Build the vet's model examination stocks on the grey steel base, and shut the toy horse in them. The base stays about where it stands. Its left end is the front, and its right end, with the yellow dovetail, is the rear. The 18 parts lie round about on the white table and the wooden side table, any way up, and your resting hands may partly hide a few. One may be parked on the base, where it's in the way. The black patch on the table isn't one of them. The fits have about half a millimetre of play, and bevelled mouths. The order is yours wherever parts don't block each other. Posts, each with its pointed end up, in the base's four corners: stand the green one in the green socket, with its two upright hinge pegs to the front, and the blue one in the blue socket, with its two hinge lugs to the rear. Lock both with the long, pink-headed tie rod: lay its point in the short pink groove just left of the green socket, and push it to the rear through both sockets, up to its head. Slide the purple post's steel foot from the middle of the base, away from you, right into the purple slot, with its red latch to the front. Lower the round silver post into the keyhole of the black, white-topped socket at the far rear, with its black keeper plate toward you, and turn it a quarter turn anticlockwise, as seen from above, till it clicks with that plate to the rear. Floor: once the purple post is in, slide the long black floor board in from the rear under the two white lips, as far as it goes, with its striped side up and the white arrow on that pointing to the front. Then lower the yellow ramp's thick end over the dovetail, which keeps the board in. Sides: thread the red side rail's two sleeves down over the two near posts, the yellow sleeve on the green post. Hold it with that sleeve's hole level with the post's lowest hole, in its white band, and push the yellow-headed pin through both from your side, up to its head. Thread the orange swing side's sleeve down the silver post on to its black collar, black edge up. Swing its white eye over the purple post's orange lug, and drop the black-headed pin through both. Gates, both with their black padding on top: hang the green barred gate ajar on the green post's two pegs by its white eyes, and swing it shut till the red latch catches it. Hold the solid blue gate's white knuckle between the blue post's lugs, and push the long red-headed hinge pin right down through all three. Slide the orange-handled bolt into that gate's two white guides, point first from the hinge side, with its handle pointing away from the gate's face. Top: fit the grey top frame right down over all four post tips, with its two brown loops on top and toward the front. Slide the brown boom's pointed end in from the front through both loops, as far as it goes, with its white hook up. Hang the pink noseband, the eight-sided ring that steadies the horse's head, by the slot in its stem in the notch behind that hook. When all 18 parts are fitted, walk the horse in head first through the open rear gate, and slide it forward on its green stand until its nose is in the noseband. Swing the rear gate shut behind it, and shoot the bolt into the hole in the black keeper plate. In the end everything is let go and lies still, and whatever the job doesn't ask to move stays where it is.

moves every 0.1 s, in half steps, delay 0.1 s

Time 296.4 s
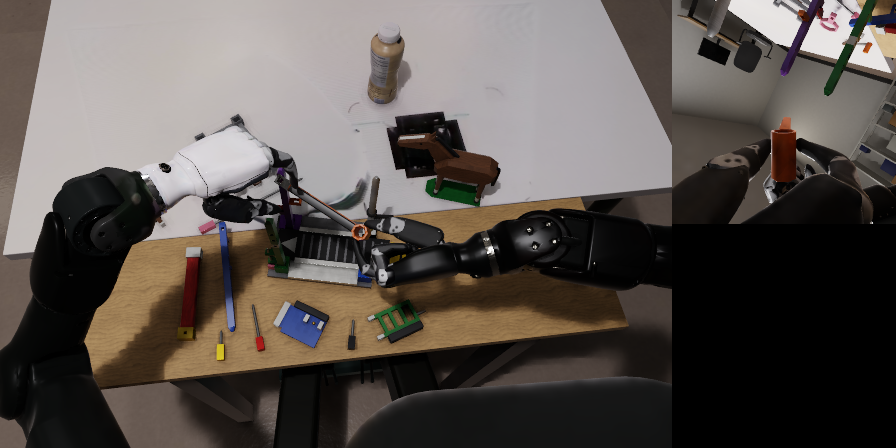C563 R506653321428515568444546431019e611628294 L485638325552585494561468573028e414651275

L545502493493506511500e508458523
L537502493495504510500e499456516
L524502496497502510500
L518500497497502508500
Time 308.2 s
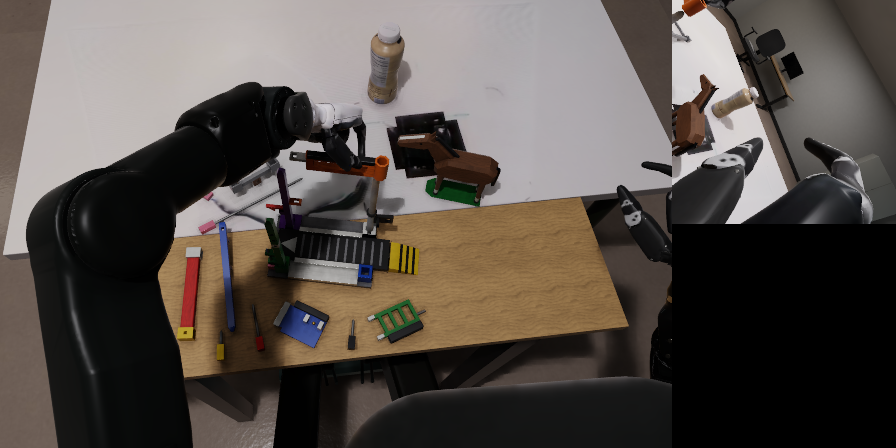C563 R592639333441504581532410528034e615692238 L507656350543584468522524594011e452592291

hold
hold
hold
L496498502
L492494505498498498492
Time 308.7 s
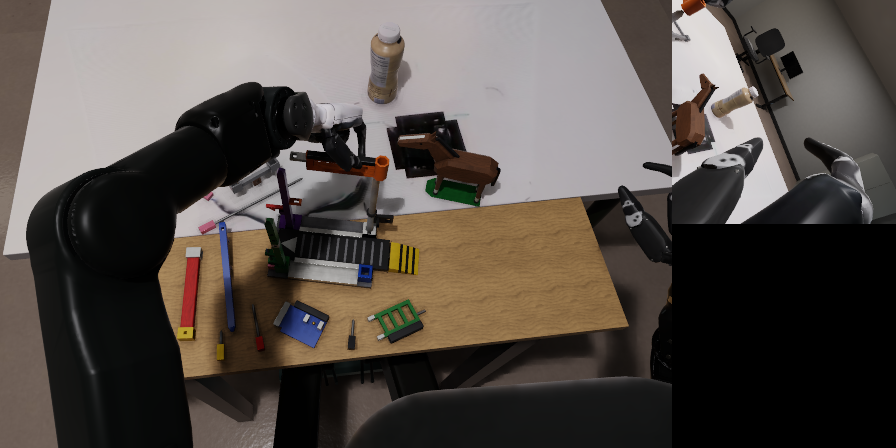C563 R592639333441504581532410528034e615692237 L507656351543584468523524594011e452592291

L492496505
L494504502
L496510498
L496514498
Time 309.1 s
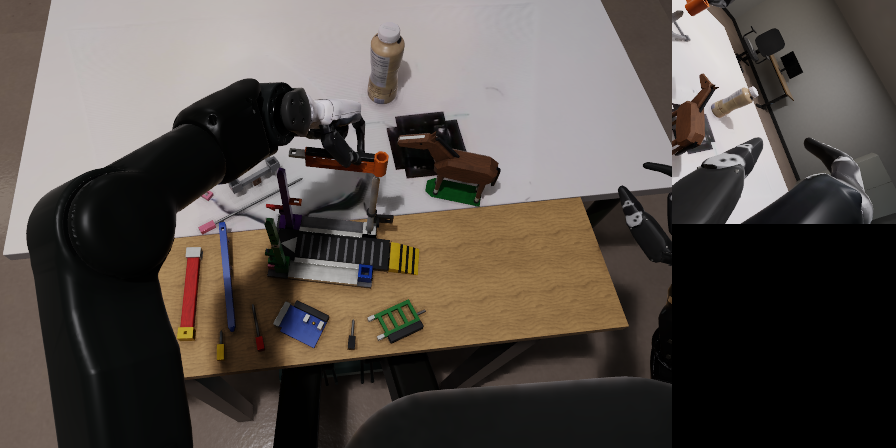C563 R592639333441504581532410528034e615692237 L506656351544584468522524595011e452592291

L496516498
L498510498
L498506498
L498504498
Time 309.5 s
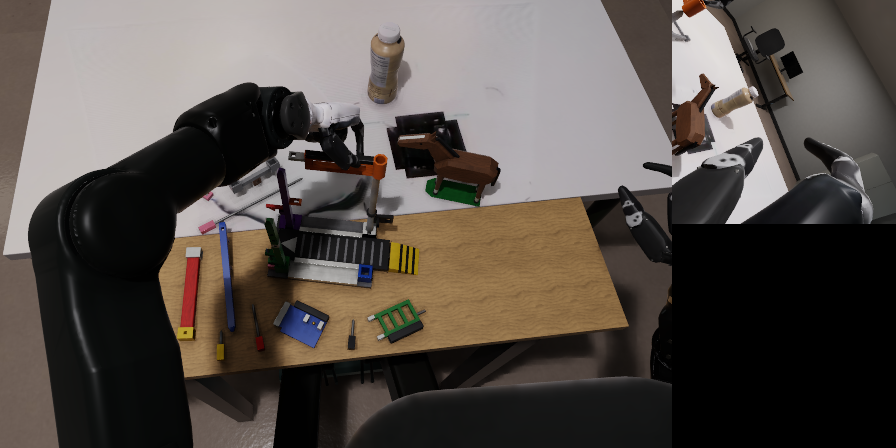C563 R592639333441504581532410528034e615692237 L506657351544584468522524594011e452593291

L498504498
L496502500
L496502500
L498504498
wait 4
L496494502500498498492
L496488500
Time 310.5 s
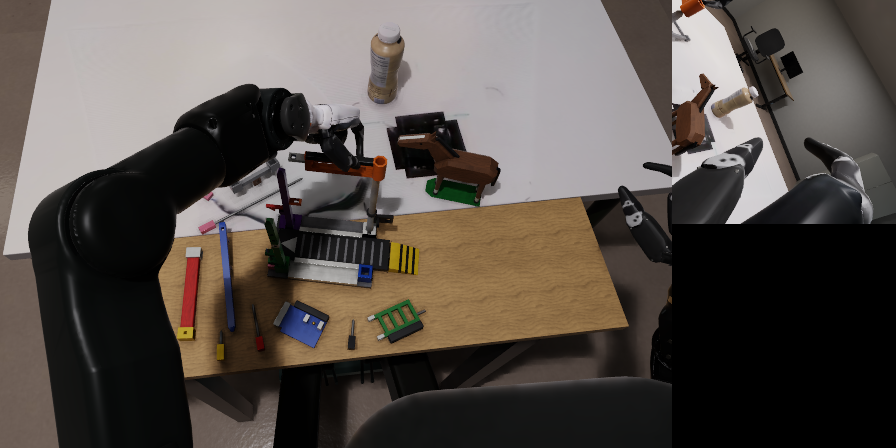C563 R592639333441504581532410528034e615692237 L506657351545584468522525594011e451593291

L494484500500496498492
L498492500
L500500502
L502508500
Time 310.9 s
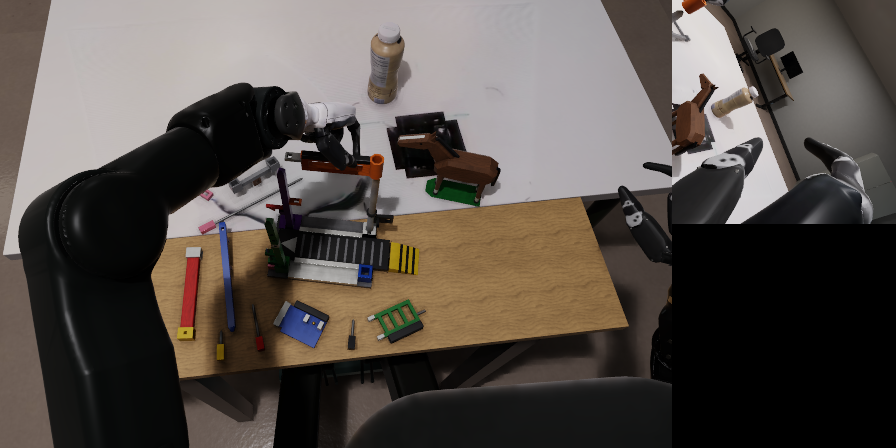C563 R592639333441504581532410528034e615692237 L505656351545583469521524595011e450592291

L502510500
L502508500
L502504500e510496501
Le510494499
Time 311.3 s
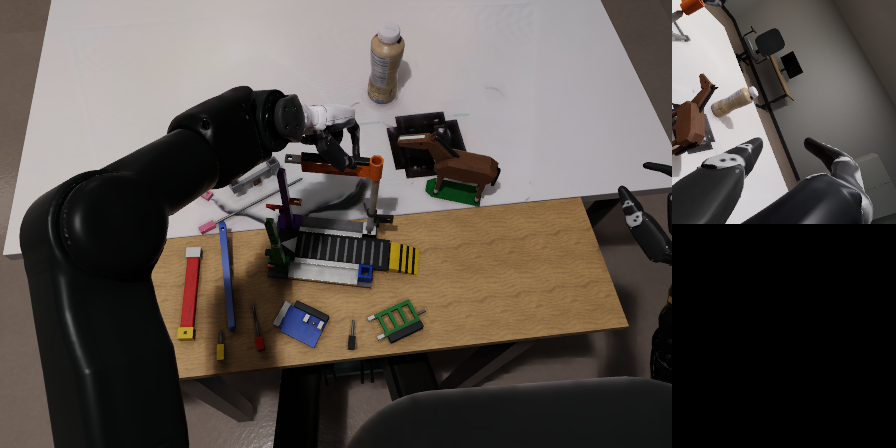C563 R592639333441504581532410528034e615692237 L504658351546583469520525595011e450593291

hold
L508496499
L506498498
L504498500
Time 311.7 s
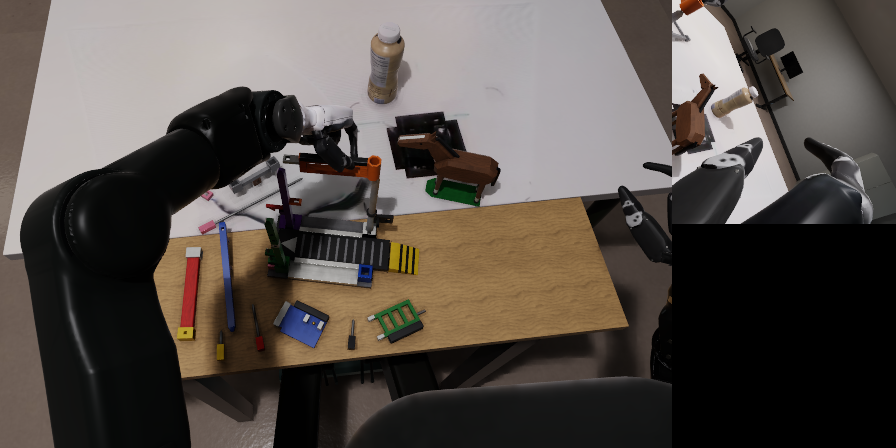C563 R592639333441504581532410528034e615692237 L504658351546583469520524595011e451592291

hold
hold
hold
hold
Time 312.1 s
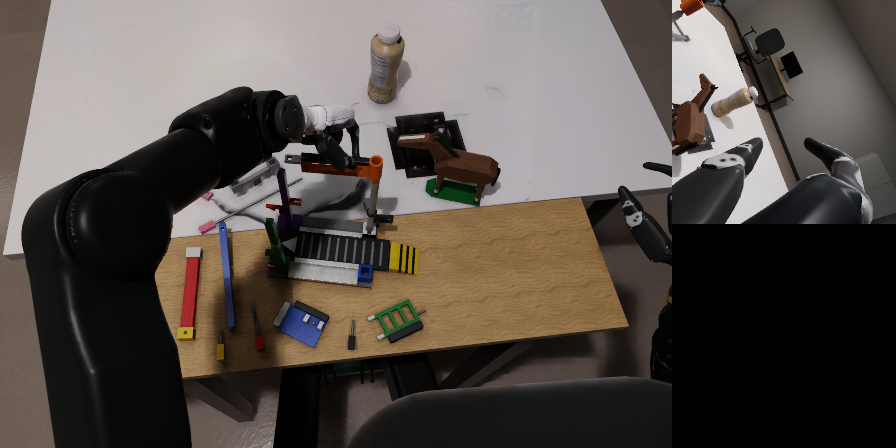C563 R592639333441504581532410528034e615692237 L505658351546583469520524595011e451592291

hold
L502502498
L506502496502502502492
L504504498
L502506500
L498508502
L498508500
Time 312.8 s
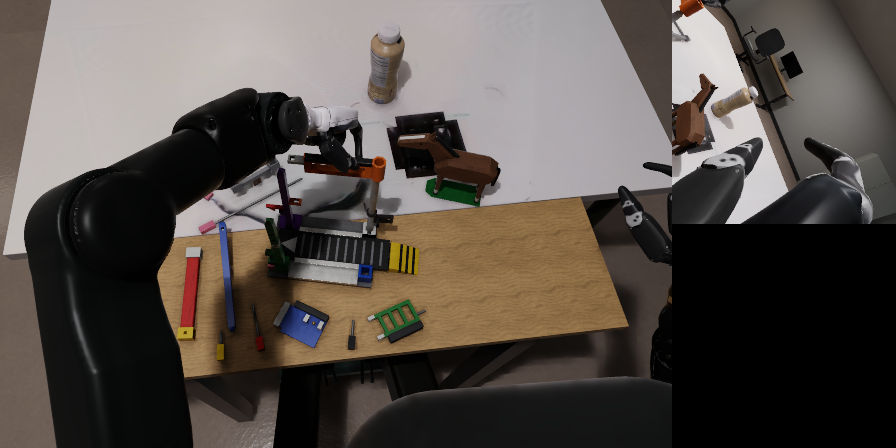C563 R592639333441504581532410528034e615692237 L506658351545584469521524595011e452592291

L498510500
L496510500
L498512500
L498510500
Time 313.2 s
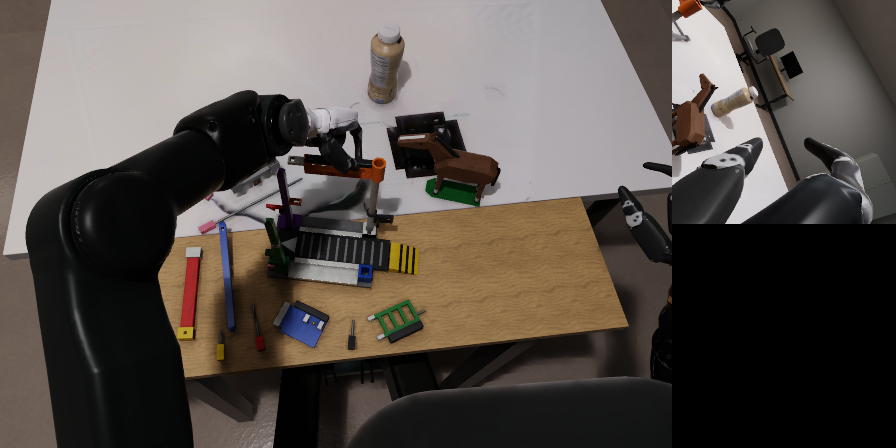C563 R592639333441504581532410528034e615692237 L506659351545584469521523595011e452593291

L498510500
L498510500
L498512498
L498514498502502500493
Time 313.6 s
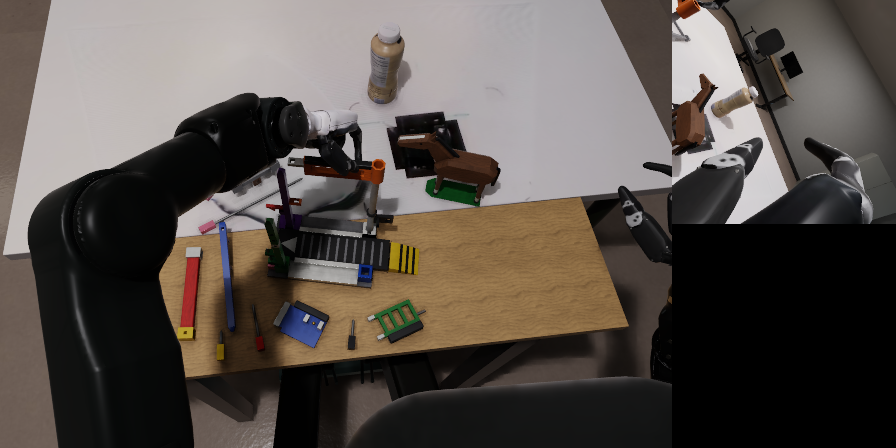C563 R592639333441504581532410528034e615692237 L506661351545584470521523595011e452593292

L498516496
L496516496
L496514496500502500493
L496514498
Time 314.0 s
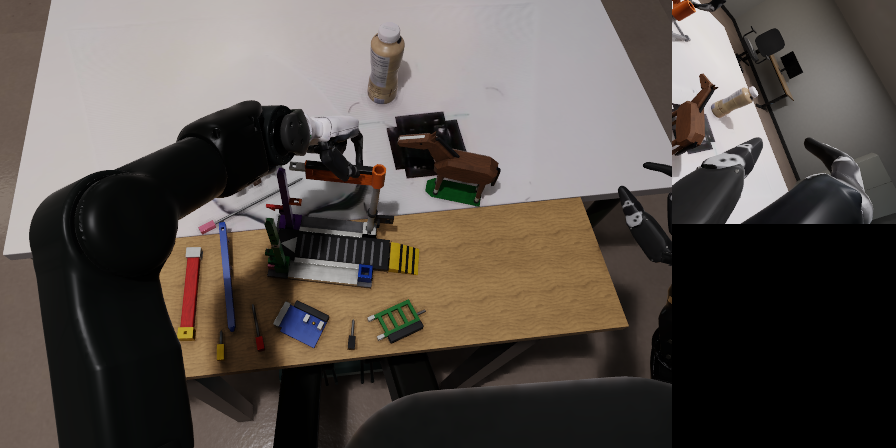C563 R592639333441504581532410528034e615692237 L506663350545584469523522595011e451594292

L496514498
L496514500
L496514500
L496518500
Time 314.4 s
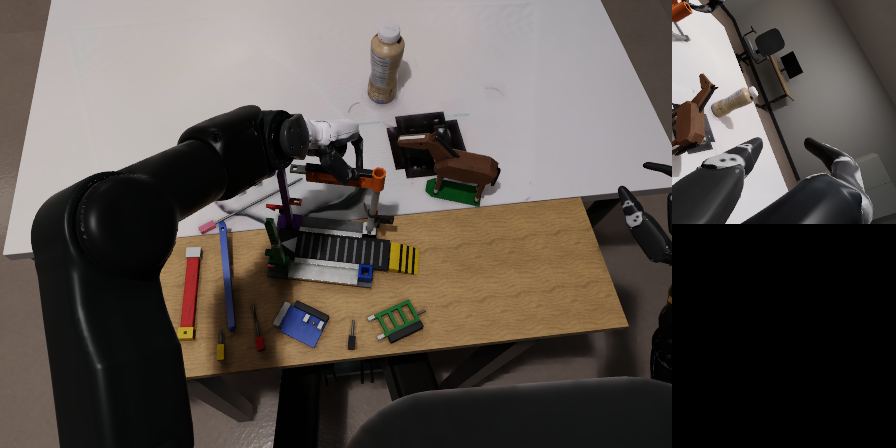C563 R592639333441504581533410528034e615692237 L506664350546584470523522595011e451596292

L494522498
L494524498
L496522498
L498522496
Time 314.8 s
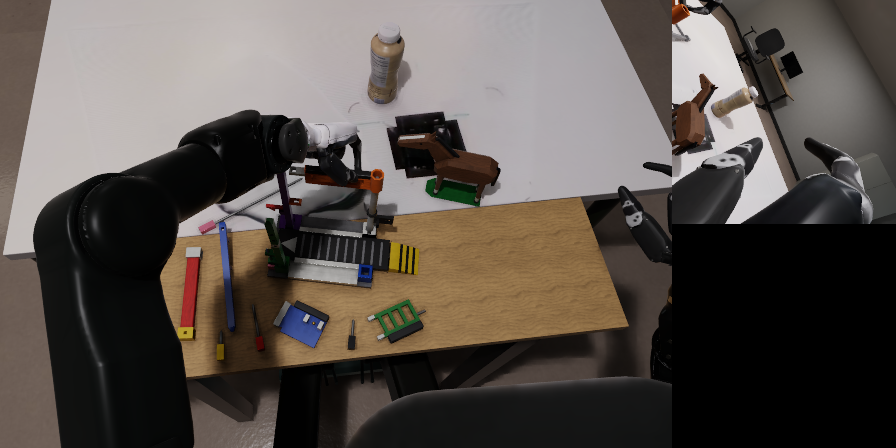C563 R592639333441504581533410528034e615692237 L506667351546584471522521595011e451597293

L498524496
L496526496
L496528494
L498526496
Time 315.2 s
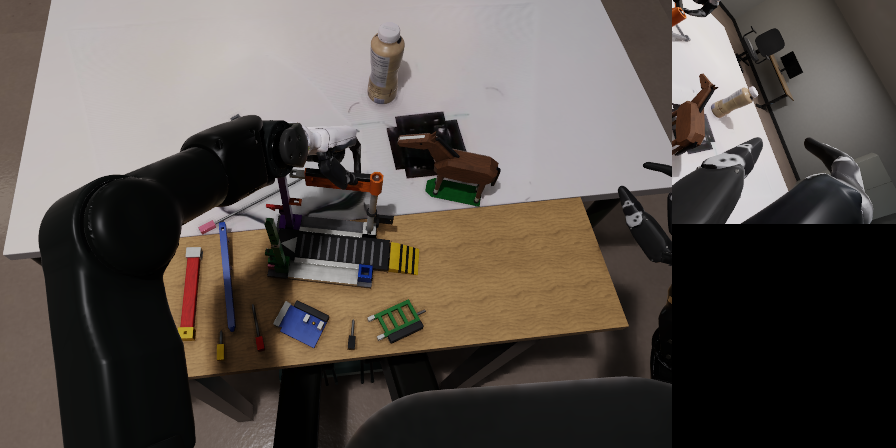C563 R592639333441504581533410528034e615692237 L505670351546584471522521595011e451599293

L498524496
L498524496
L498524496
L498520496
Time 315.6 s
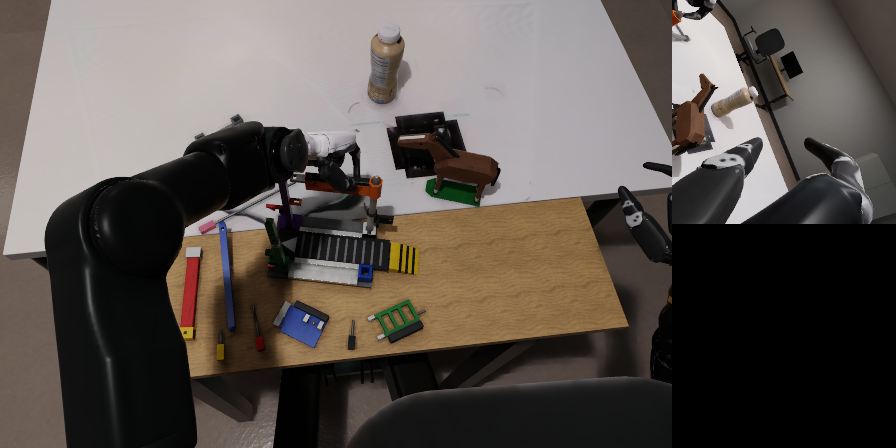C563 R592639333441504581533410528034e615692237 L506672351546584471522521595011e451601294

L498520496
L498520496
L498524496
L498524496
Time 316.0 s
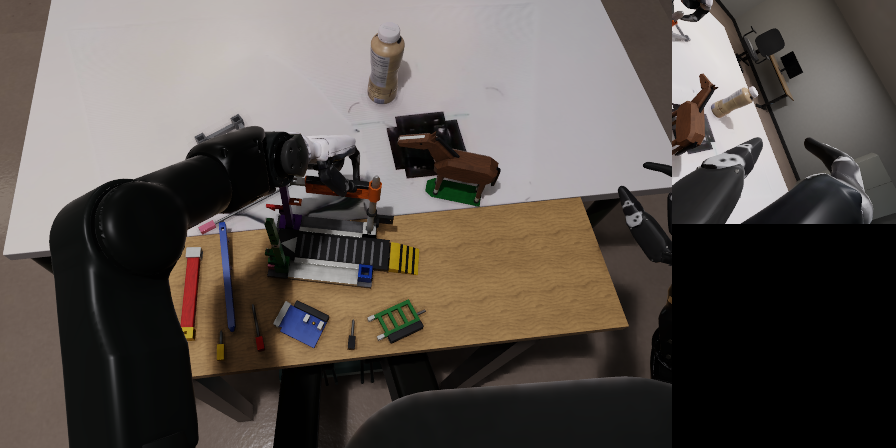C563 R592639333441504581533410528034e615692237 L505675351546584471522521595011e451602294

L498520496
L498518496
L500520496
L498524496
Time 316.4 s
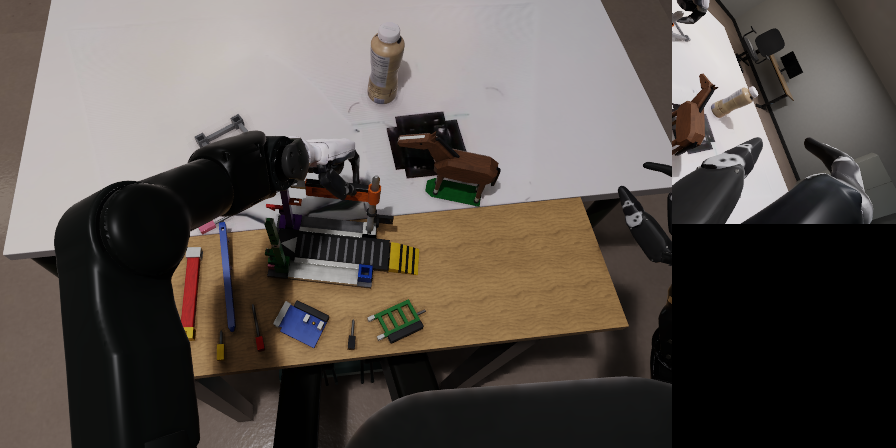C563 R592639333441504581533410528034e615692237 L505677351546584471522521595011e451604295

L498526496
L498520496
L498518496
L498518496
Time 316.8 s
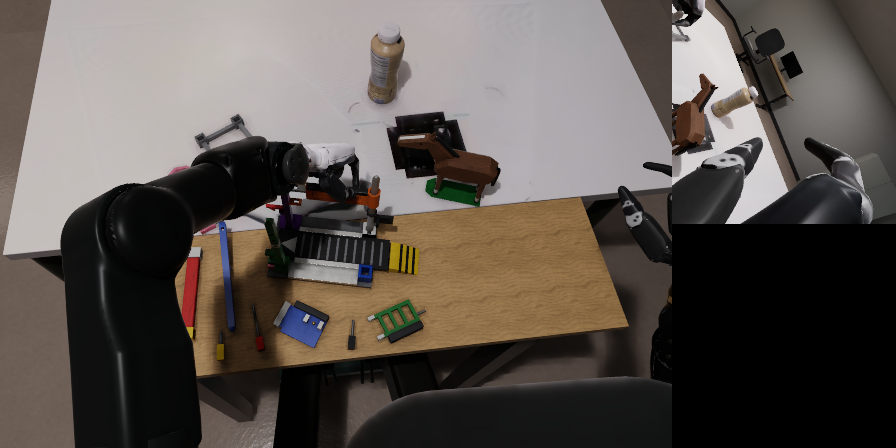C563 R592639333441504581533410528034e615692237 L505679351546584471522521595011e452606295

L498524494
L498526494
L498518496
L498518496
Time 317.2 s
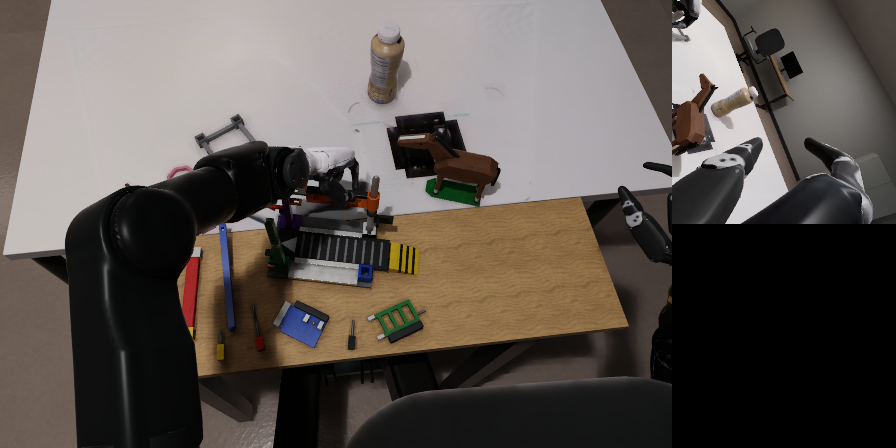C563 R592639333441504581533410528034e615692237 L505682350546584471522521595011e452607296

L500520496
L498520496
L498518496
L498516496
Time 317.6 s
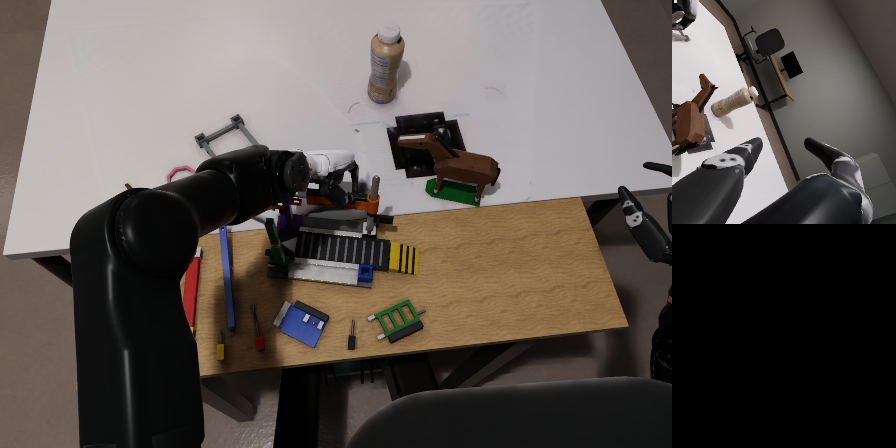C563 R592639333441504581533410528034e615692237 L505684350546584471522521595011e452609296

L498514496
L498514496
L500512496
L500510496
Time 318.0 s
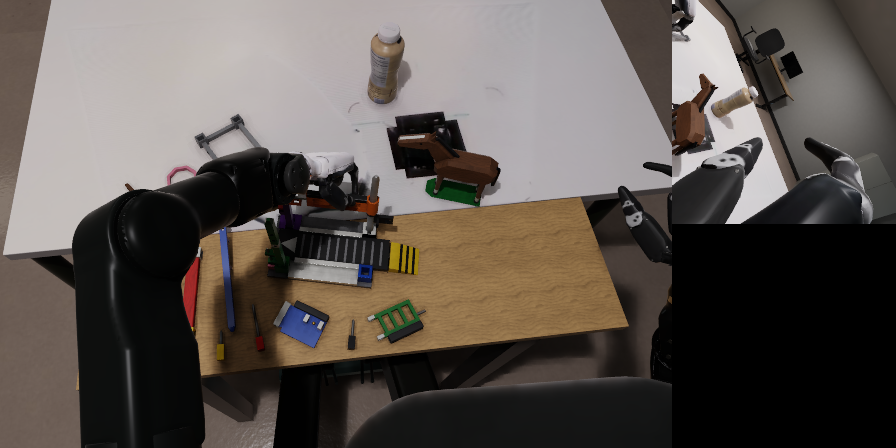C563 R592639333441504581533410528034e615692237 L505685350546584471522521595011e452610296

L498508496
L498508496
L498508496
L500506496
L500504498
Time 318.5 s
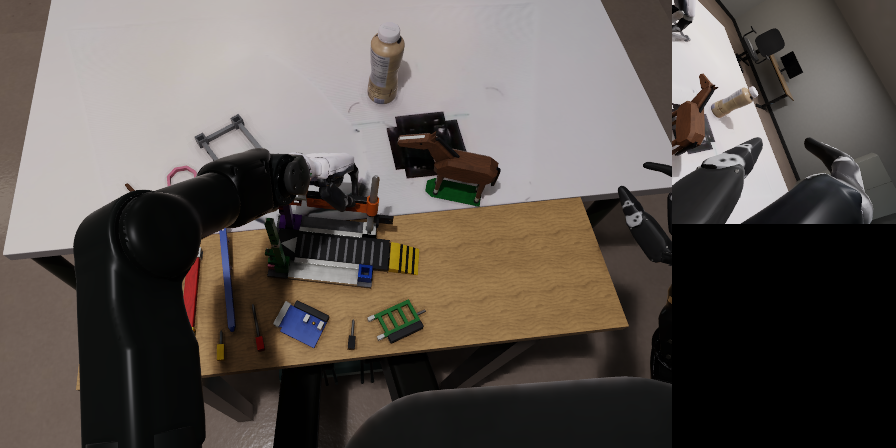C563 R592639333441504581533410528034e615692237 L505686351546584471522521595011e452610296

L498504498
L498504498
L500500500
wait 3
L500500500500500500523
L500500500500500500523
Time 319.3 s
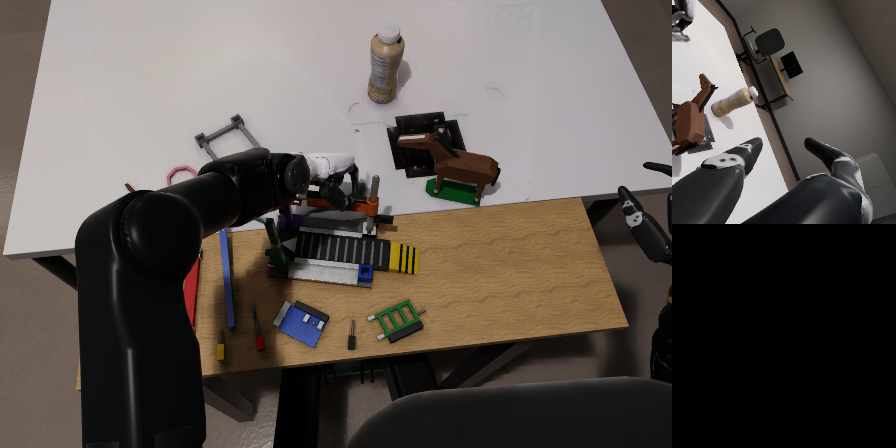C563 R592639333441504581533410528035e615692237 L505686350545584470522522595017e452610296

L500500500500500500514
L500494506502498498505
L500492506
L500494504
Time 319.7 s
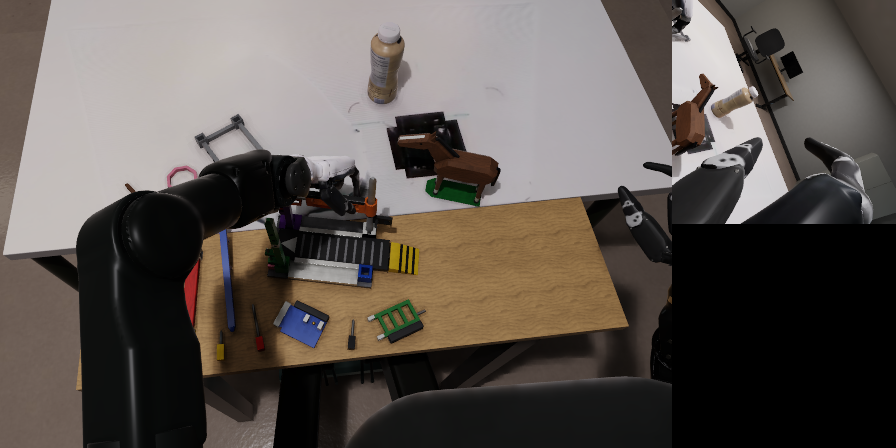C563 R592639333441504581533410528035e615692237 L506687349545584469523523595024e452610296

L500496504
L498482504
L498468504
L496458506
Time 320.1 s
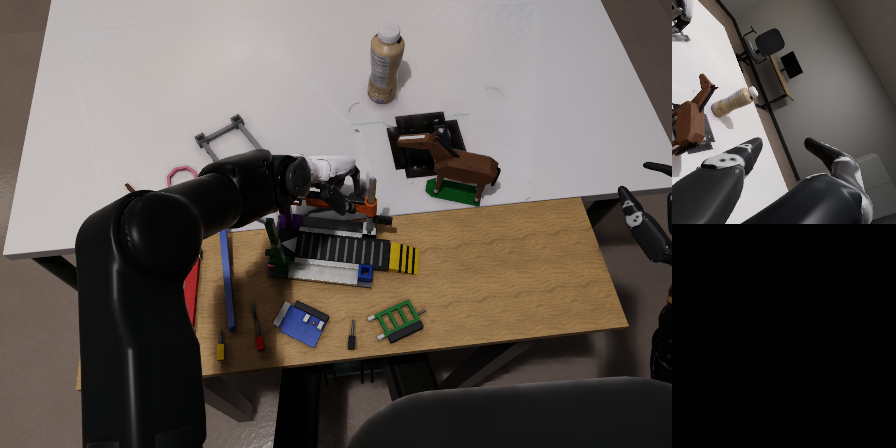C563 R592639333441504581533410528035e615692237 L506683350545584469523522595024e452608296

L494456506
L494472504
L496488504
hold
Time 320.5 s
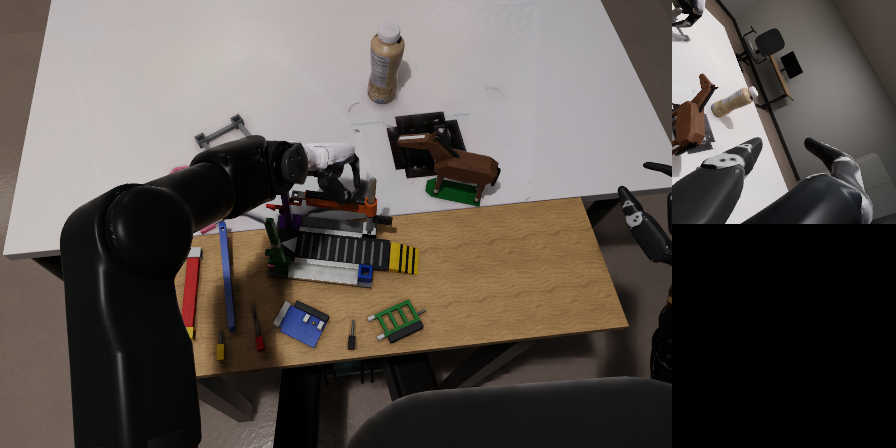C563 R592639333441504581533410528035e615692237 L505679351545584470523521595024e451605295

hold
hold
R473512508497496492500 L504472504497496490500
R445522514493492481500 L509444509495492482500
R434526517492490479500 L507434513498492478500
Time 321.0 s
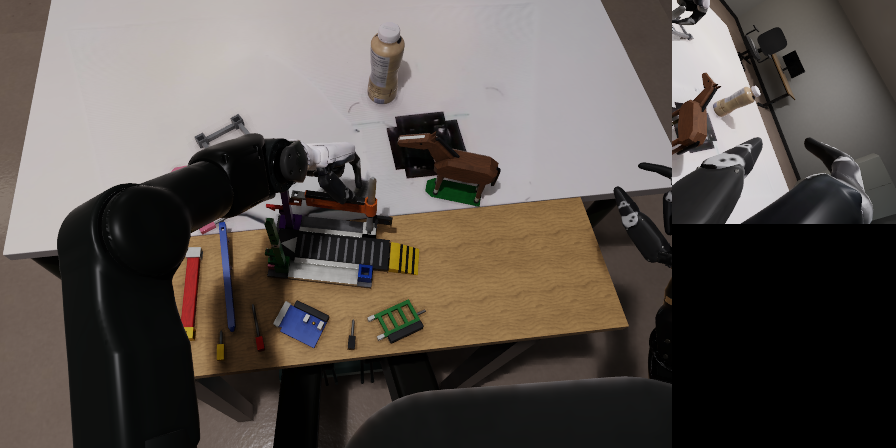C563 R588642334440509580527409530035e615692238 L506675350551580469522523595024e450604295

R435524513492490477500 L511430511500496476500
R431524509492490475500 L513434507498498474500
R437522505494490477500 L514442503498498476500
R438522501496490478492 L512448499498500476500
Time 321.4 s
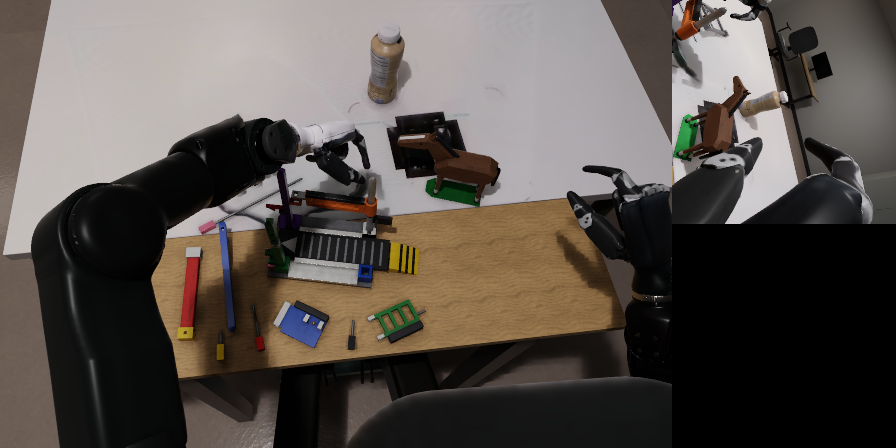C563 R574648336437524574509408537035e615691242 L509662352566568468523521595024e445603293

R436528499494490473492 L515452493498504474500
R440524497496490478500 L513460493500504476500e470518496
R442524493496490478500 L509472489500506476500e466526497
R439530491496490474500 L509478483500508472500
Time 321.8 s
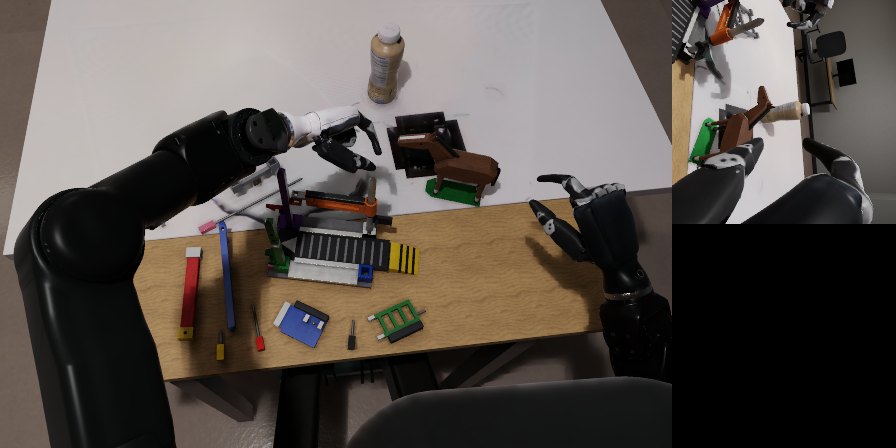C563 R562655335438537569491409541032e614691245 L512654350575556466530516594024e440605292

R445524490496490478500e487504515 L505486482500506476500
R447526486496490478500e483506513 L502494480504506478500
R439528479498490476500 L500494478508508475500
R445524480498490480500 L498500480508508479500e460552493
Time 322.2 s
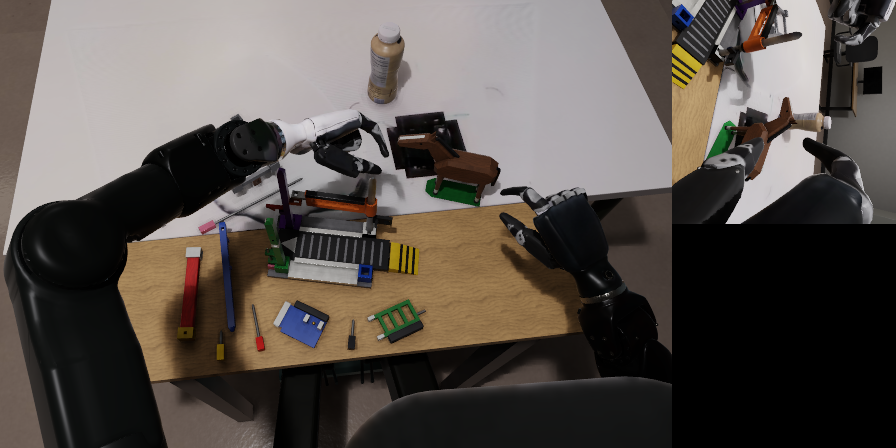C563 R552661332442550564473414543032e613691247 L513651346581545463538507592024e434611291

R448526478498490478500 L489506481510504481500e455562488
R446532474498490474500 L483506481514500475500
R452524474500490478500 L481508482512500479500
R454524472500490478500e479510508 L479508480514500481500
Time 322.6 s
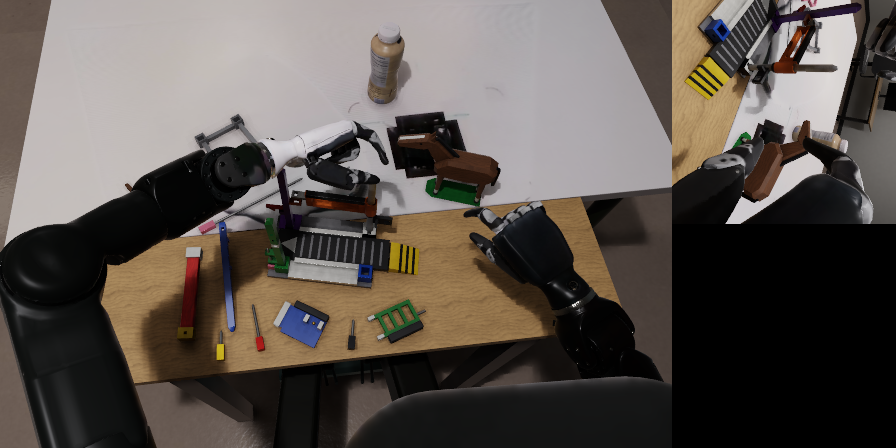C563 R544667327446559560458419542032e612691248 L511652342586538465540495592024e428620289

R452530468500492472500e473514508 L480500478521498482500e454562476
R456524470500492480500 L481498482515496485500e458560477
R456524467502492480500 L473498488513490483500
R457532463502492470500 L469494486521488482500
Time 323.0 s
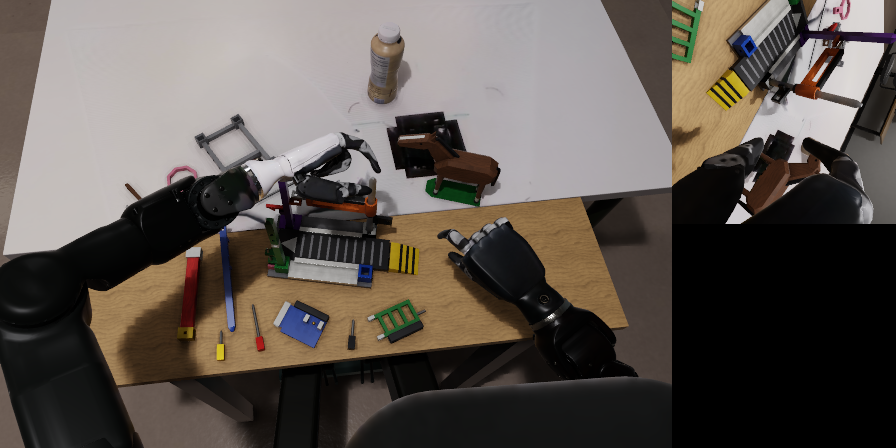C563 R536674321457569558441430540032e608693250 L508651339591532474535475590024e420629285

R464522469500492480500 L477492484515494487500
R466522469502494478500 L473490488515490489500e464548467
R465534465504496468500 L465478487525484488500e457556459
R455542454505492464500 L450474492523476482500
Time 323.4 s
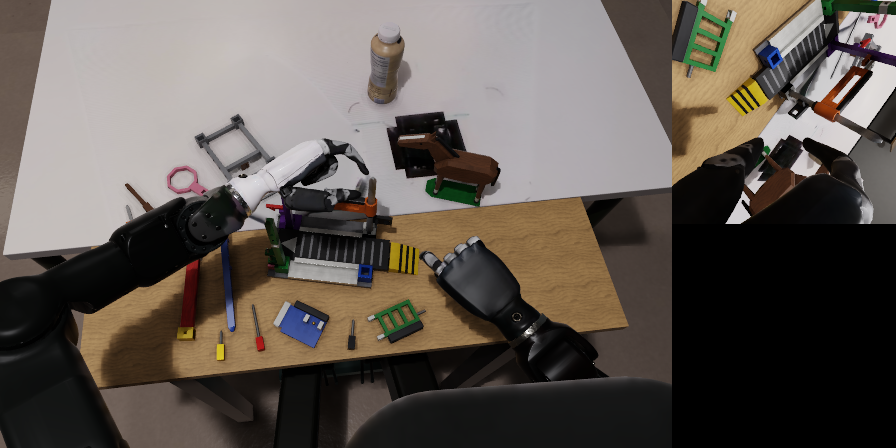C563 R531680316469575558429441538032e605694251 L504647336594529483528460588024e414634280

R457540457507492466500 L444480494521472486500
R459542459507492466500e454524494 L442480493519472489500
R459546459509492467500e453524490 L440476491519472491500e460530451
R455550458508490469500 L434476495519468491500e462532449
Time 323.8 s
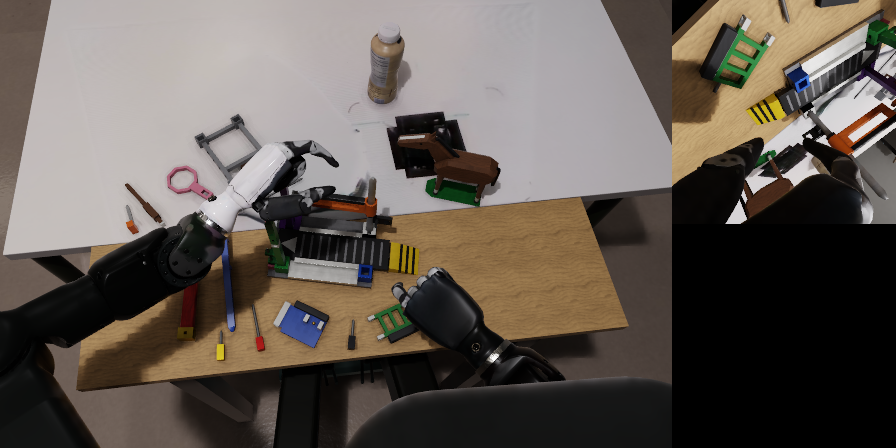C563 R525688309486577563415459532032e598697251 L493642335597522506507446584024e407639272

R455556454509488467500 L430478495515468489500
R472536472504494480500 L456494495506482494500
R474538474505494482500 L454490494508480497500
R472546476512494473500e490502503 L440482493512472495500
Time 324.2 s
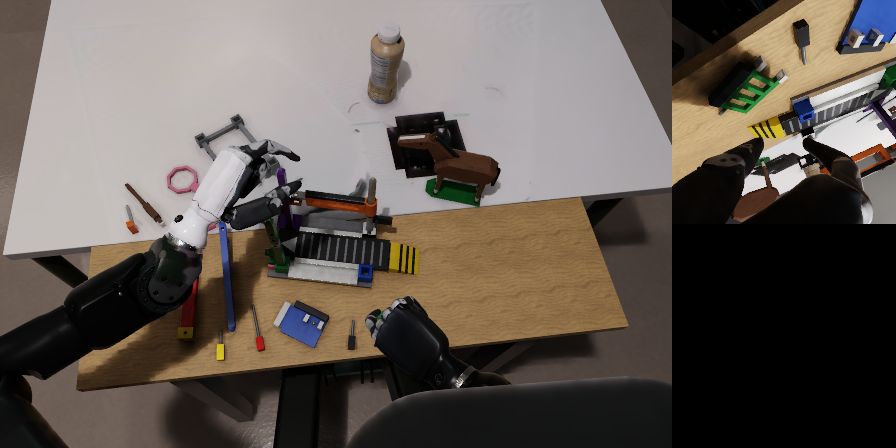C563 R520696304497573568407473526032e593700249 L483639335596516525490439578024e401642265

R472542474506492480500e499496514 L454488492508480497500
R473534480509492483500 L450494492506480496500
R473534484518492477500 L439490491508474497500
R474534478509492483500 L446494492506478498500
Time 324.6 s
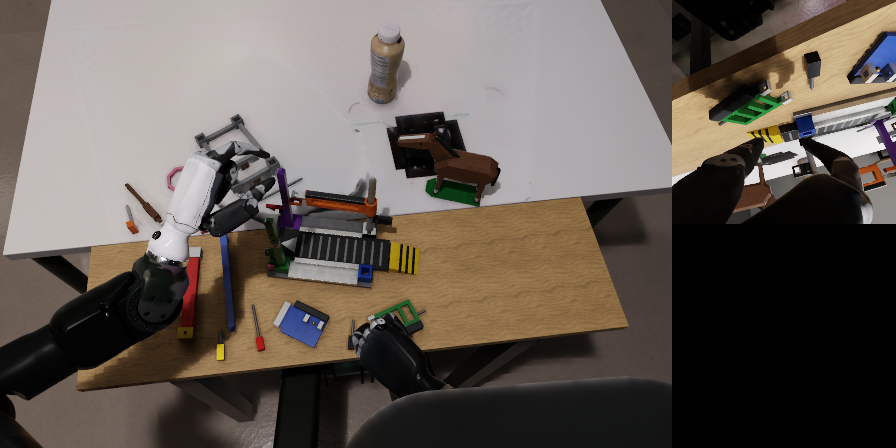C563 R514704299505567574403487518032e590700249 L471636333590510543474434571024e397643258

R472532476509490485500e489500509 L445496490506478498500e481514460
R470534478516490481500e489498513 L435494485506474496500e480520454
R473530482516490481500 L443500486504478496500
R473526482515490485500 L439502485504478498500
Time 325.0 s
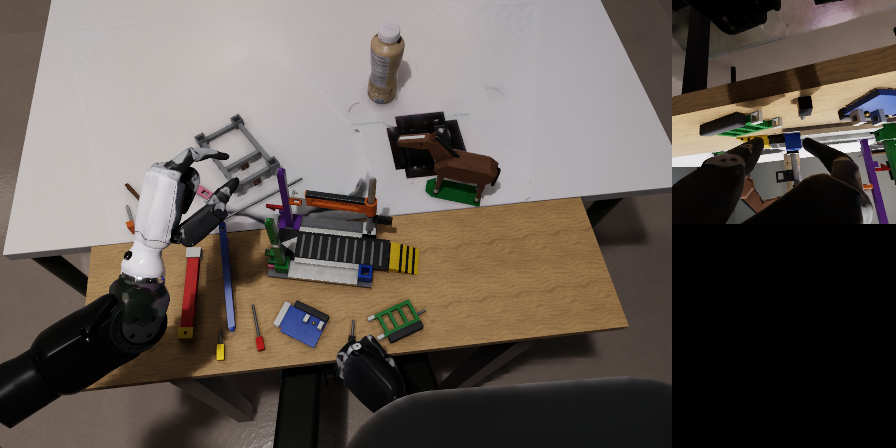C563 R509710295508558581401497512032e588701249 L460635331582506557462432563024e393644251

R471524480517490483500 L433500481506474498500
R479518484511492489500 L453502486504482500500
R489508491e495498510 L483504493e495512482
Re499496510 Le501514492
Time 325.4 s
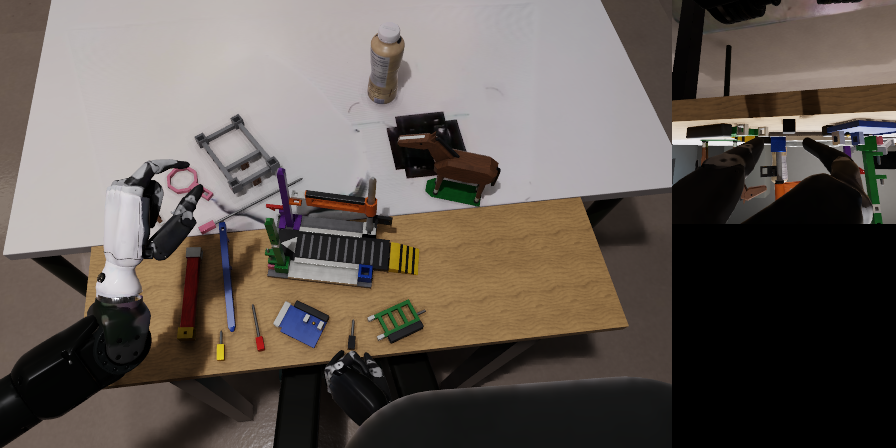C563 R506713293507553584400502507032e586702249 L453634329576505565456430557024e391645246

hold
hold
hold
hold
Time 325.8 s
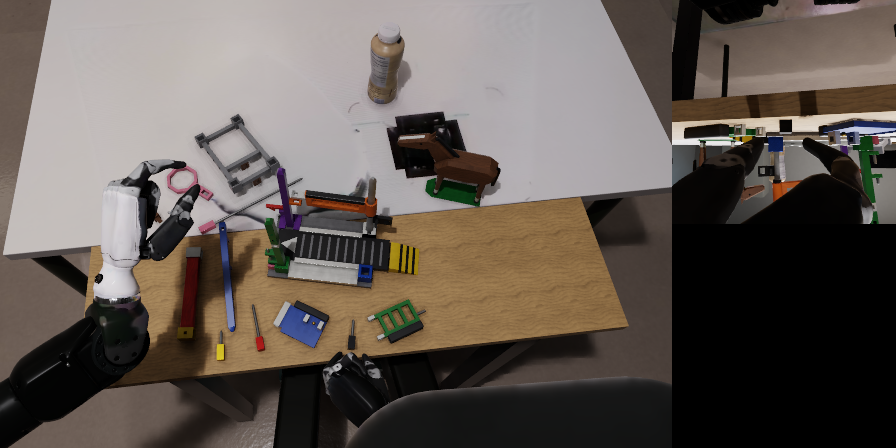C563 R506712293507553585400502507032e586701250 L452634329576505565456431557024e391646245

hold
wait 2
R491474515502500506500 L521484492506508500500
R482448531505498510500 L539466483510516503500
R486428525505496510500 L532460478512516499500
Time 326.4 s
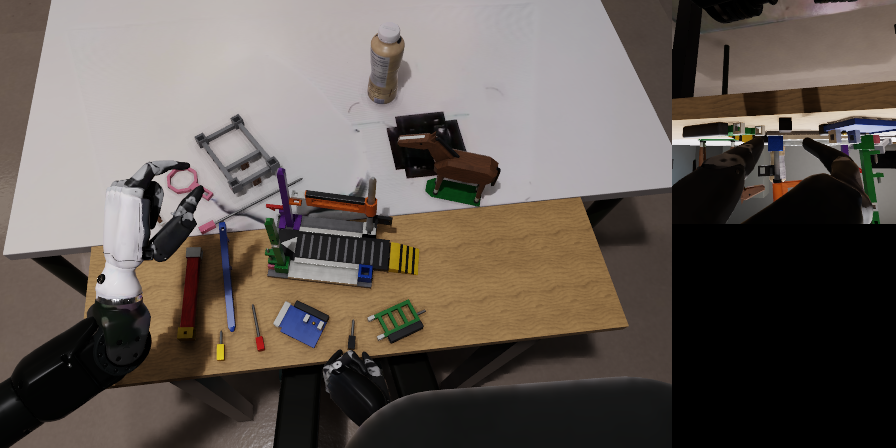C563 R505709295506552585400499507032e585701252 L456633327579504561459429557024e391646246

R489424507500494506500 L512460479512512495500e499508492
R505472486498496500500e500490524 L485474481511504493500e496514478
R516518475500498496500e520498498 L467486481511500491500
R512562477501500490500 L457504485508494495500
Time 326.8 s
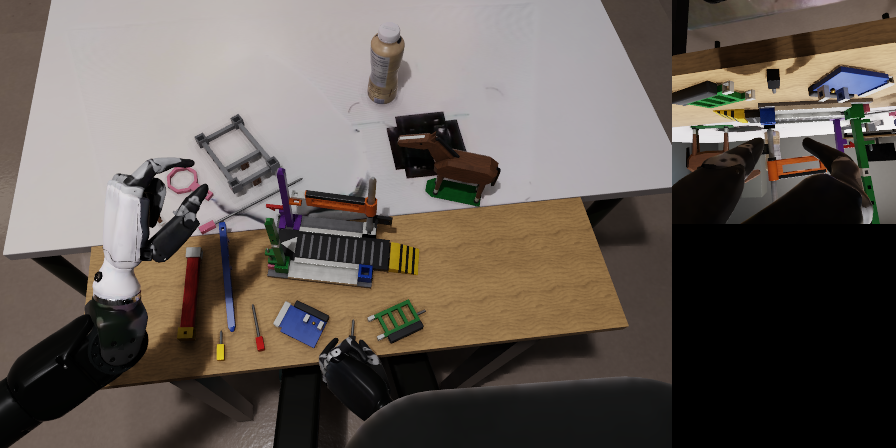C563 R504702294503552585400498505032e584699256 L456627323583495556460426553024e391647244

R505580486503504488500 L449512490510486499500
R499566490501502490500 L460512493506488500500e499528468
R499534490 L452522494502484502500e499534460
R498506496 L436532493500476502500
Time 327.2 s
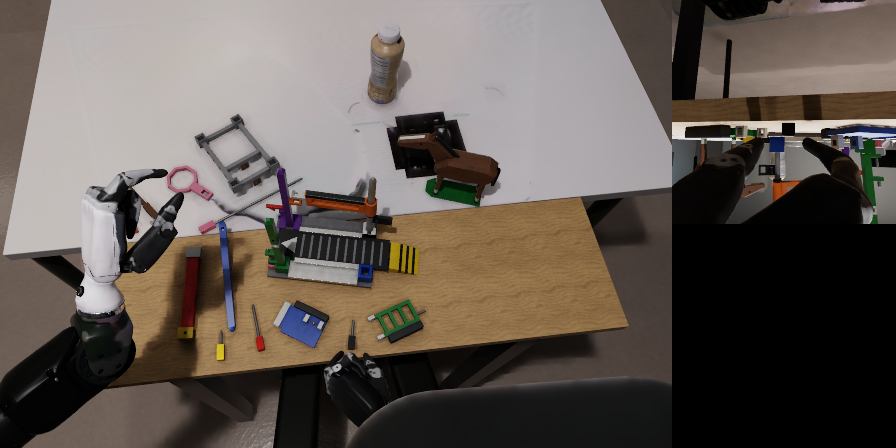C563 R506714293509551586400505507032e586700253 L446628321576492565455422544024e390651237

R496498498 L442538497498478502500
R496498498 L442530493496478504500e497520458
R496498498 L439524491496478504500e498520452
R496498498 L439526489494478502500
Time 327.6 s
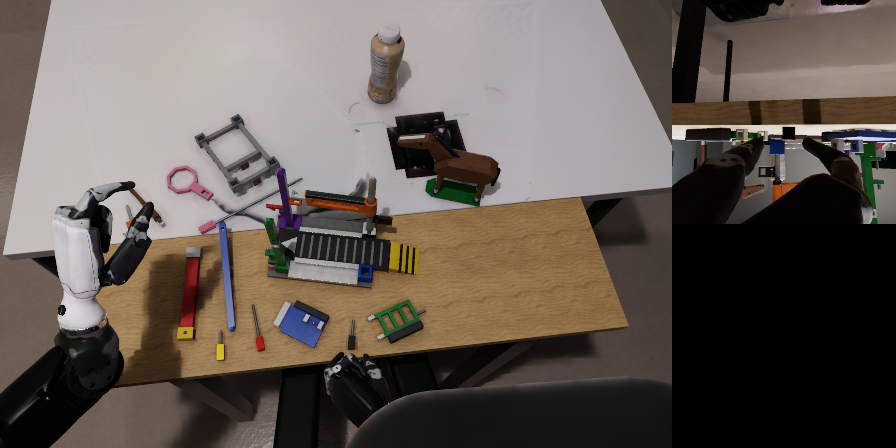C563 R506714293509551586400505507032e586701252 L436633320567494574451422538024e389654231

L462522493494486502500
L469512492496490502500
L467508491498490502500e502516470
L467508491498490504500e504522468
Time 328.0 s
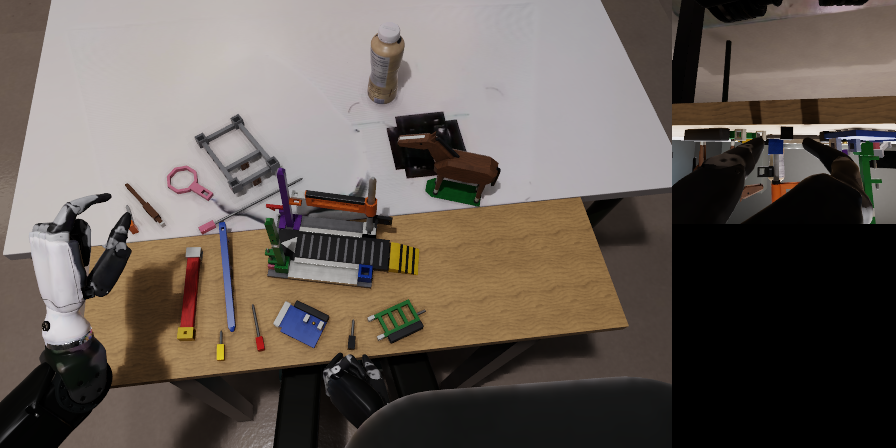C563 R506714293508551586400505507032e586701252 L429635318560498580449422536024e389655225

L470510494496490500500
L478512494496492500500
L482506495498494500500
L484504495498494500500e505514484
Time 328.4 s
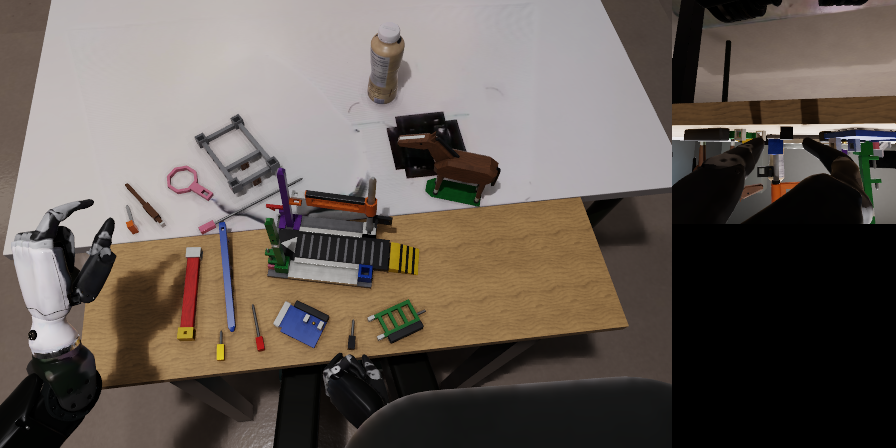C563 R506714293508551586400505507032e586701252 L426638317556499583447423535024e389657221

L482502497498494502500e505516482
L482504495
L486506497498496500500
L494504498
